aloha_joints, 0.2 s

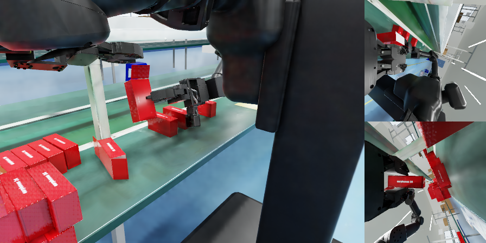R joints 113 -142 -53 -112 111 41 -5, 249 138 168, 9 99 7, -92 5 39, 40. L joints 70 64 66 -134 74 23 -75, 207 196 304, -12 -98 -18, -92 4 39, 0. Camera -286 584 375, 60 -70 -38, -76 -65 1
[1.219, 1.126, 1.148, -2.347, 1.285, 0.398, -1.314, 0.00, 1.964, -2.484, -0.930, -1.962, 1.937, 0.720, -0.085, 0.49]

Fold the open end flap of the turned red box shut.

[1.221, 1.180, 1.091, -2.386, 1.296, 0.369, -1.215, 0.00, 1.964, -2.484, -0.930, -1.962, 1.937, 0.720, -0.085, 0.00]
